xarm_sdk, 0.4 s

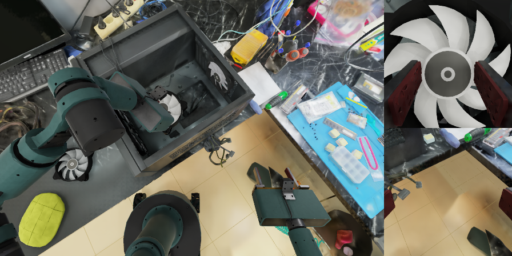R 327 -422 127, 79 -1 -62, -1 -100 1, 86. L 510 -91 186, 25 -24 -94, -71 -70 0, 41. Camera 331 -182 651, 25 0 -97, 0 -100 0
right.set_servo_cartesian([327.3, -422.3, 127.2, 179.5, -52.0, -0.2])
right.set_gripper_position(850)
left.set_servo_cartesian([509.9, -91.1, 185.8, -179.8, -20.3, -45.4])
left.set_gripper_position(405)

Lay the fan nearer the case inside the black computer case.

right.set_servo_cartesian([327.3, -422.3, 127.2, 179.5, -52.0, -0.1])
left.set_servo_cartesian([509.2, -90.6, 92.9, -179.8, -20.5, -45.2])
left.set_gripper_position(0)
